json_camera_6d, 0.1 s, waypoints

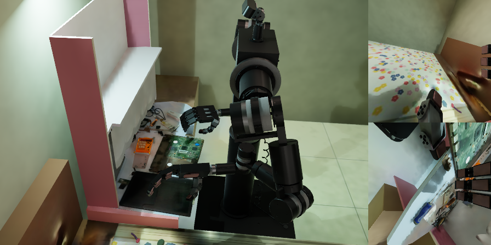R 73 48 2284, -38 87 -31, -92 -31 24, 79, tips -28 90 162, -4 171 195, -11 196 171, -9 215 143. L -8 336 1526, -53 66 52, 64 -9 76, 122, tips -34 -91 164, 70 -223 214, 66 -250 188, 62 -267 155. Camera 1361, 0 -83 -56
{"right": {"position": [0.073, 0.048, 2.284], "rotation": [-0.111, -0.380, -0.918, -0.919, -0.313, 0.241], "gripper": 0.079, "thumb": [-0.028, 0.090, 0.162], "index": [-0.004, 0.171, 0.195], "middle": [-0.011, 0.196, 0.171], "ring": [-0.009, 0.215, 0.143]}, "left": {"position": [-0.008, 0.336, 1.526], "rotation": [-0.552, -0.743, 0.378, 0.639, -0.087, 0.764], "gripper": 0.122, "thumb": [-0.034, -0.091, 0.164], "index": [0.070, -0.223, 0.214], "middle": [0.066, -0.250, 0.188], "ring": [0.062, -0.267, 0.155]}}

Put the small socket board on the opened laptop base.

{"right": {"position": [0.069, 0.051, 2.284], "rotation": [-0.109, -0.380, -0.919, -0.918, -0.316, 0.240], "gripper": 0.058, "thumb": [-0.028, 0.090, 0.162], "index": [-0.023, 0.150, 0.176], "middle": [-0.029, 0.173, 0.153], "ring": [-0.026, 0.192, 0.126]}, "left": {"position": [-0.008, 0.336, 1.526], "rotation": [-0.552, -0.743, 0.378, 0.639, -0.087, 0.764], "gripper": 0.122, "thumb": [-0.034, -0.091, 0.164], "index": [0.069, -0.223, 0.214], "middle": [0.065, -0.250, 0.188], "ring": [0.062, -0.267, 0.155]}}
